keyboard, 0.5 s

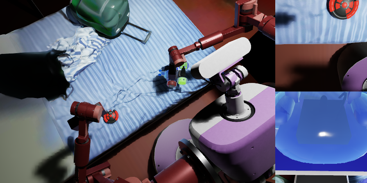R 241 1130 472, 19 98 -4, 15 1 99, 82. L -229 935 125, -1 100 -2, 84 1 54, 92. Camera 1246, 0 96 29, 100 0 0

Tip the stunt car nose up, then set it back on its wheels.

R> a16 f6 w30 i5 j28 x41
